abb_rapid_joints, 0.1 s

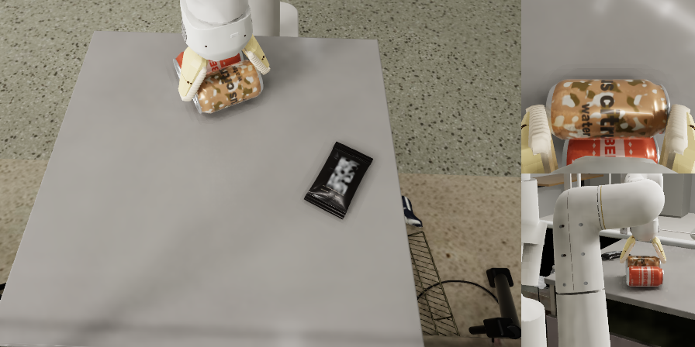R joints 50 17 -27 72 5 93 -1, 619 -26 54, 0 0 -100, 45 -89 0, 125. Camera 1021 39 523, -45 -1 -89, -2 100 1
MoveAbsJ [50.2,17.4,-27.3,72.1,4.9,92.7,-1.2], vmax, fine, tool0;
g_MoveTo 124.6;

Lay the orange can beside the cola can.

MoveAbsJ [50.2,16.8,-27.0,73.1,4.5,92.3,-1.1], vmax, fine, tool0;
g_MoveTo 118.4;
